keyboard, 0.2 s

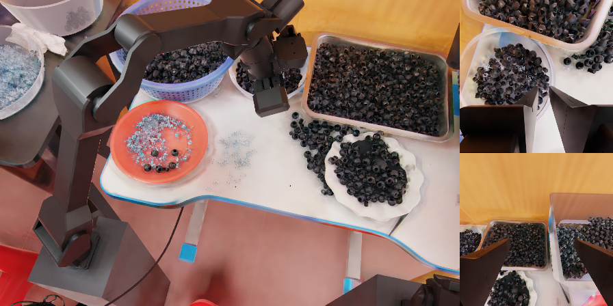R 397 414 400, 18 61 77, 98 -2 -21, 86. L 88 635 509, 32 92 21, 15 17 -97, 14. Camera 712, 0 88 48, 100 0 0

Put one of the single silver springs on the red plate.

L> a26 f11 s63 k6 q5 j5
